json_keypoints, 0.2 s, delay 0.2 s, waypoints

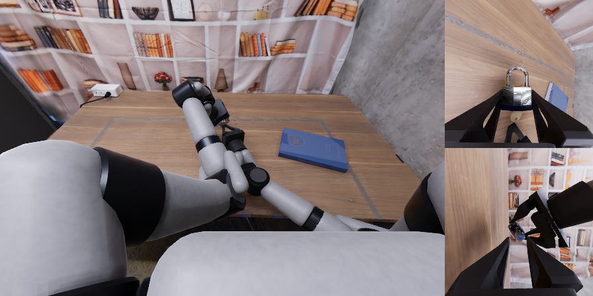R 569 49 108, 93 36 -4, 4 -1 100, 31. L 634 63 108, 55 -41 -73, 14 -82 56, 50. Base. Camera 62 58 541, 69 0 -72, 0 -100 0
{"right": {"points": [457.2, 6.1, 111.9, 568.0, 49.5, 82.0, 570.2, 48.9, 133.2]}, "left": {"points": [568.5, 111.5, 195.1, 639.3, 33.9, 127.2, 629.5, 91.5, 87.8]}, "base": [0.0, 0.0, 0.000]}

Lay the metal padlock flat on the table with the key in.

{"right": {"points": [446.6, 4.0, 112.6, 557.3, 47.5, 81.7, 559.6, 46.9, 134.5]}, "left": {"points": [568.4, 111.9, 194.2, 636.6, 51.3, 114.9, 632.6, 75.0, 98.7]}, "base": [-0.2, 0.3, 0.000]}
